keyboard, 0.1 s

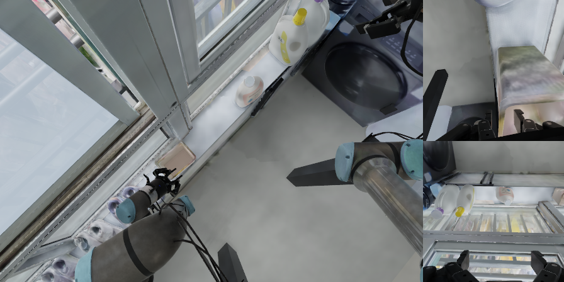R 361 567 391, -34 87 36, -69 3 -72, 88. L -153 1215 68, 47 74 48, -66 -6 75, 35. Camera 1364, 0 98 17, 100 0 0

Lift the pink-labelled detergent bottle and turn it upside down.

L> a3 r5 s3 x1
